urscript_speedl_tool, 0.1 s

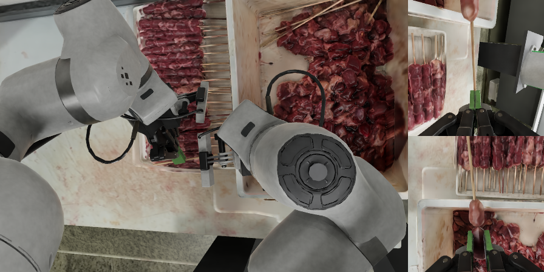R -81 652 -75, -27 96 -6, -13 2 99, 17. L -242 648 -98, 15 70 -69, 14 -71 -69, 3. Camera 859, -28 96 -8, 96 28 0

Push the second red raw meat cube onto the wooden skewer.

speedl(in_tool([0.036, 0.000, 0.010, 0.00, 0.00, 0.00]), a=5) # right
rq_move(255) # right
speedl(in_tool([0.000, 0.000, 0.000, 0.00, 0.00, 0.00]), a=5) # left
rq_move(254) # left
